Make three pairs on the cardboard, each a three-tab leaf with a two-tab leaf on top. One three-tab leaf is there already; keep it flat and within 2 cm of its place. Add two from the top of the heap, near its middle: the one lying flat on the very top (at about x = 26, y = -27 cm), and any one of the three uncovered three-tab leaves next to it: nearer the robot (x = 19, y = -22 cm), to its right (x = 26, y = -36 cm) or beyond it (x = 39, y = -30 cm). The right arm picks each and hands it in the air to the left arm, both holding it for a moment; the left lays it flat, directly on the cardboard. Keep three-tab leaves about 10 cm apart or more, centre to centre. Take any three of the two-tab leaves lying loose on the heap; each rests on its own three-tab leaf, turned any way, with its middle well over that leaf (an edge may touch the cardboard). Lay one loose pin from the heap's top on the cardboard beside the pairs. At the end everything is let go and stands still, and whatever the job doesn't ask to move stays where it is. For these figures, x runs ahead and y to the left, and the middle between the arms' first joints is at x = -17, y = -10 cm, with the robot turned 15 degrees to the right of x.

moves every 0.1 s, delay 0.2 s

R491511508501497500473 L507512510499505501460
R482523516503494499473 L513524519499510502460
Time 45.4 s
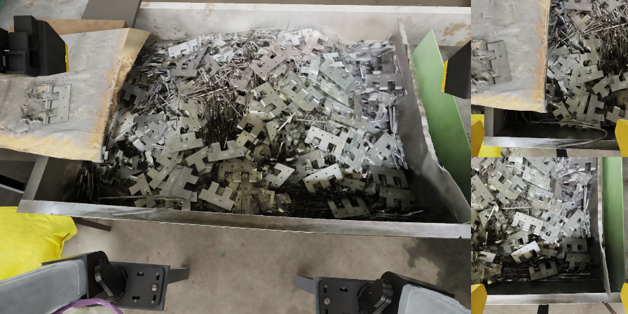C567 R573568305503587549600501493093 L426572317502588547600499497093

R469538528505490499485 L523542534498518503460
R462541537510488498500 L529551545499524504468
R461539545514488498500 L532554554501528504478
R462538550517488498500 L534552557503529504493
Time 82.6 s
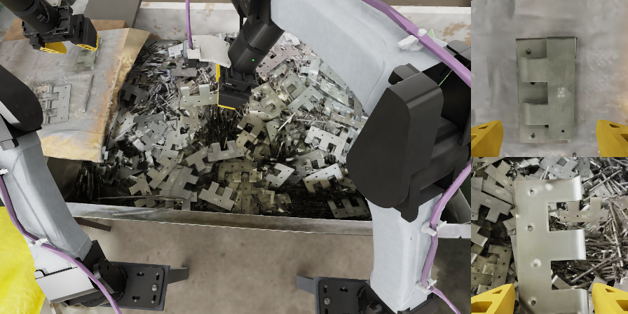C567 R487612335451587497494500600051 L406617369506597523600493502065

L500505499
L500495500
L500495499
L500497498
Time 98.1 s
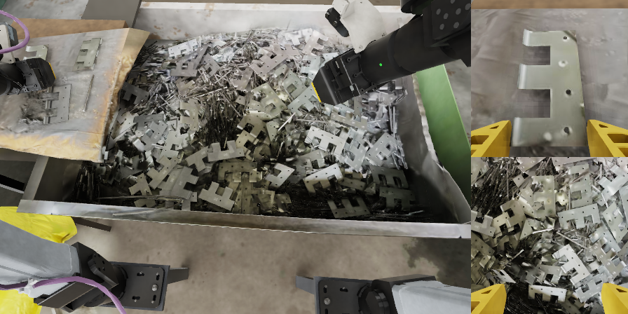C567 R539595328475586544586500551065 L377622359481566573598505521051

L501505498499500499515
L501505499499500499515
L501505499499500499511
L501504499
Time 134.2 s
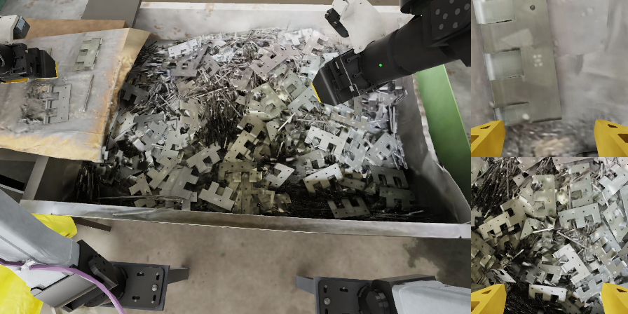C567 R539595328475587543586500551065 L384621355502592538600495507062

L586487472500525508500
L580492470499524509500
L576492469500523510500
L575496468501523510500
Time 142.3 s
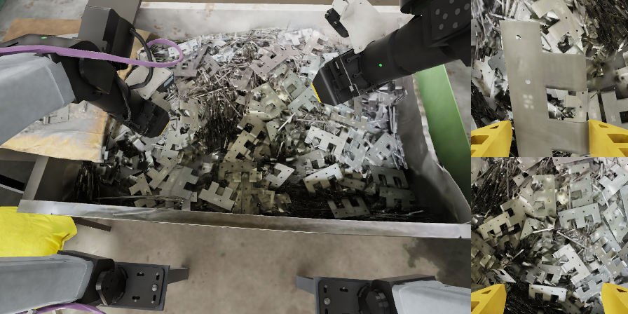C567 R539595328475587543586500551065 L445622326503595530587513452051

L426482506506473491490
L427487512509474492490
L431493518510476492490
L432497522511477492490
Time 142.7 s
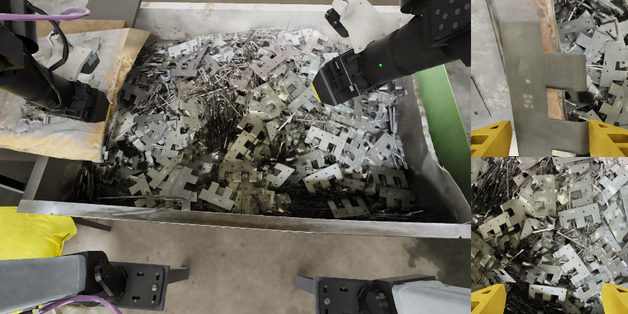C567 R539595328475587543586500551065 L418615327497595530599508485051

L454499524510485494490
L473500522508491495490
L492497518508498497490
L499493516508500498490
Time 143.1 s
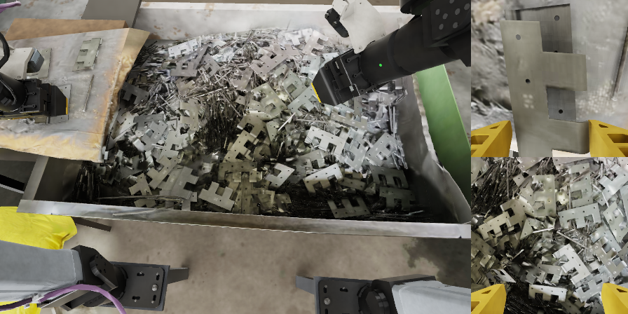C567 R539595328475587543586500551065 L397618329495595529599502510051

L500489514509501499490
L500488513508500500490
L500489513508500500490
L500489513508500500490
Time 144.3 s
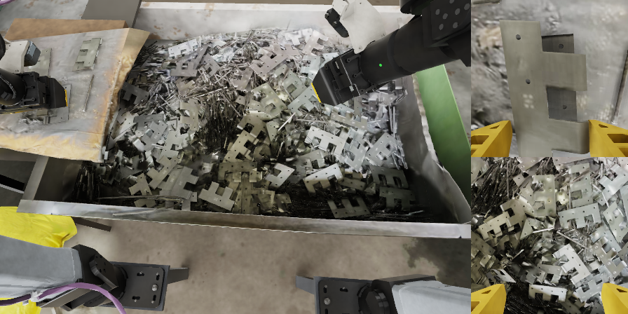C567 R539595328475587543586500551065 L397618333498594535599498511051

L499497499
L499498499
hold
hold
hold
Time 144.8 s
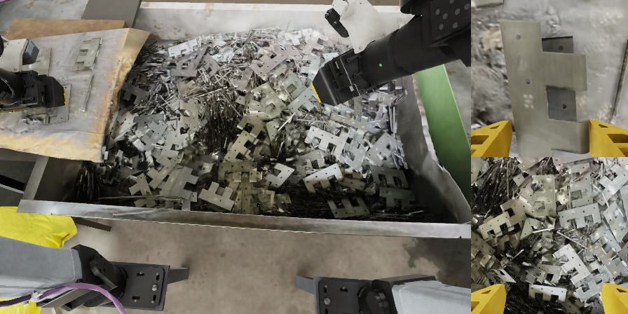C567 R539595328475587543586500551065 L397617334497593536599499511051

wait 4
L500505499498500500490
L499510499497500499490
L499514499496499499490
L498517499495499498490
L499519499495499498490
L499521498494499498490
L499521499494500498490
L499520499494500498490
L499519499495500498490
L499516498495500498490
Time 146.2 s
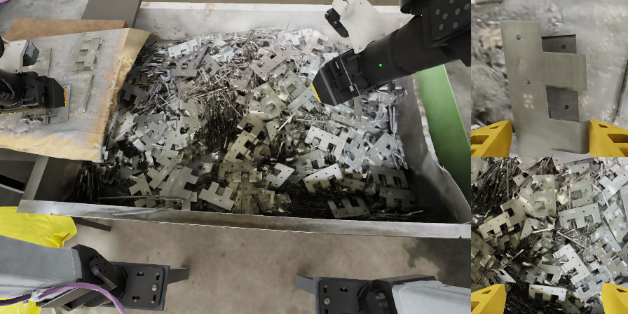C567 R539595328475587543586500551065 L396618333498594535599498512051

L499515499496500498515
L500515499496500498515
L500515499496500498511
L500513499496500499500
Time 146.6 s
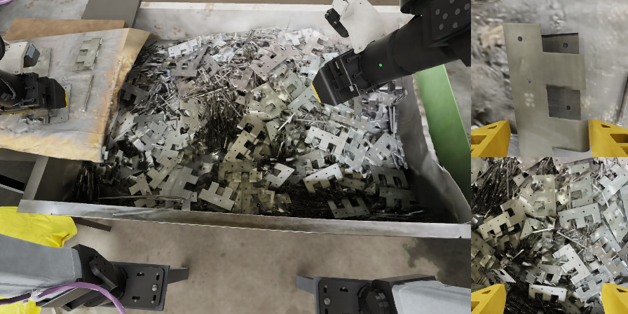C567 R539595328475587543586500551065 L396619333498594534599498512059

L500509499
L500504499
hold
hold
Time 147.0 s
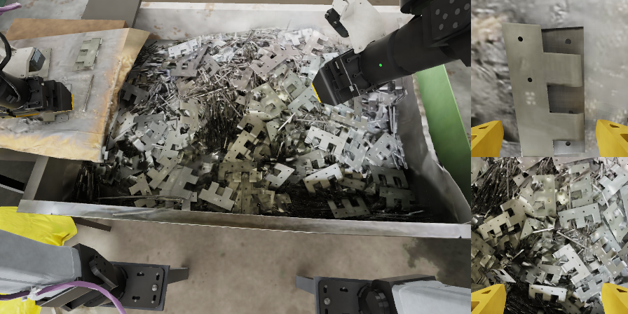C567 R539595328475587543586500551065 L396622333499595531599497512064

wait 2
L500495500501500501500
L500490500503500502500
L500474500507500504500
L501459499511500506500
L505441498513498507500
L510429497512497506500
L515426495509495503500
L521428492505493500500
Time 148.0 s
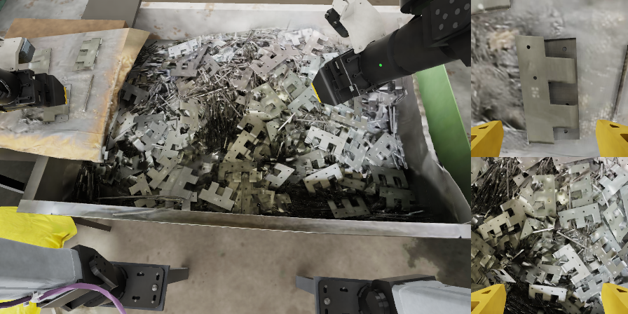C567 R539595328475587543586500551065 L396613334495592539599500512064

L524440487502493497500
L523450484500493496500
L517470482498494496500
L513483483497495497500
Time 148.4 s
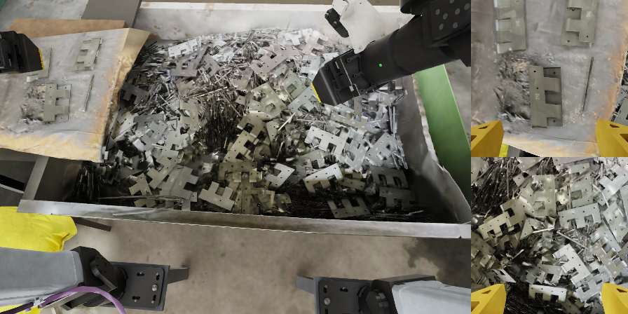C567 R539595328475587543586500551065 L398594337491588548599502515064

L510492484497496498500
L509493487498497499500
L508491490
L507490491
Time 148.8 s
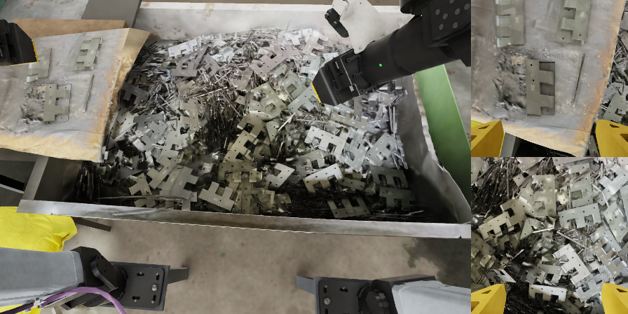C567 R539595328475587543586500551065 L401588334492589545598500518064

L505490493
L503491495
L501495498
hold
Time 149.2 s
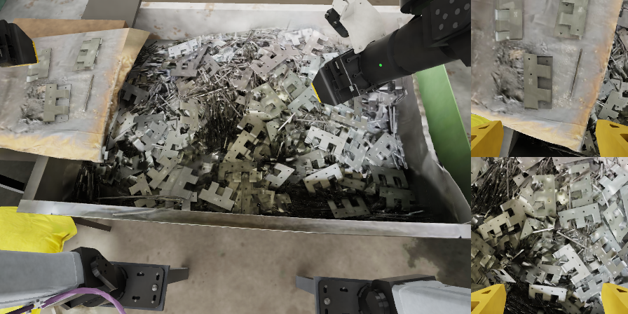C567 R539595328475587543586500551065 L402587333492589544598499520064

hold
L500502501
L500501501
L500501501
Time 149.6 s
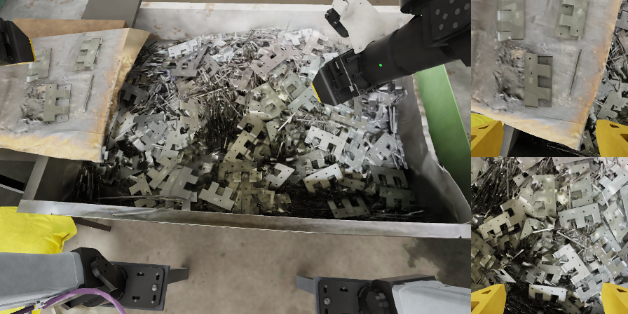C567 R539595328475587543586500551065 L403586332491589545598499520064

hold
hold
hold
hold
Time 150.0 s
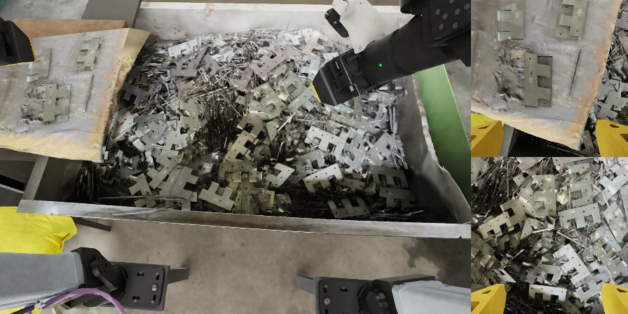C567 R539595328475587543586500551065 L403586332491589545598499520064

hold
hold
hold
hold
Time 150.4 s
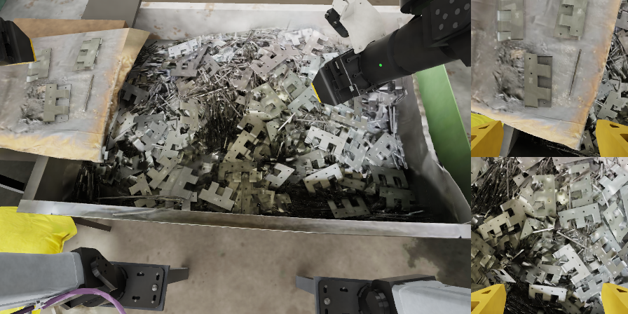C567 R539595328475587543586500551065 L403586332491589545598499520064

hold
hold
hold
hold
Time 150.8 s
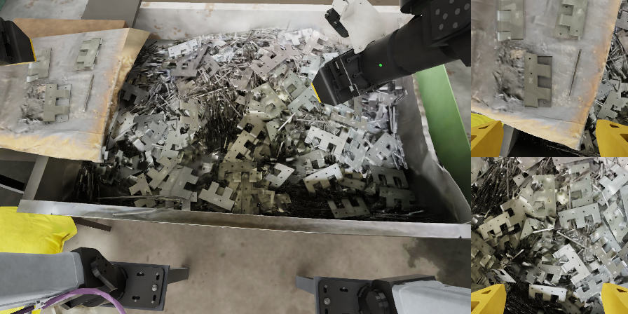C567 R539595328475587543586500551065 L403586332491589545598499520064

done
